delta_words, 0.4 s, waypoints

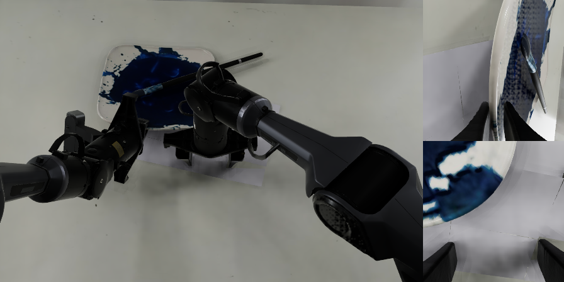R -2 710 347, -1 100 1, 100 1 -4, 70. L -134 670 395, 23 63 74, 19 -78 60, 11. Camera 723, 0 88 48, 100 0 0

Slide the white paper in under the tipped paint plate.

R right 11 down 4 near 35 ccw 6 close 1 L right 0 tipaway 0 close 8
